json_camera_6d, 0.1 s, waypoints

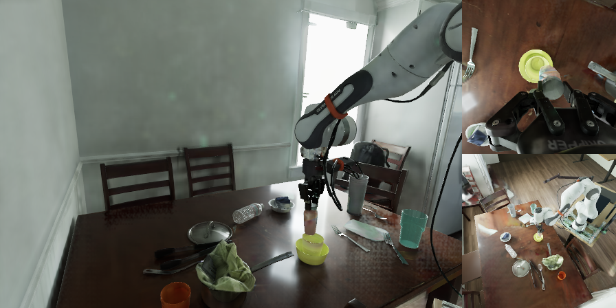R 281 179 880, 0 98 18, -75 12 -65, 41. Camera 580, 3 -98 -22
{"arm": {"position": [0.281, 0.179, 0.880], "rotation": [0.666, 0.135, -0.734, -0.746, 0.123, -0.654], "gripper": 0.041}}

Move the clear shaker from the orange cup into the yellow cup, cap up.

{"arm": {"position": [0.303, 0.184, 0.900], "rotation": [0.660, 0.177, -0.730, -0.750, 0.120, -0.650], "gripper": 0.001}}
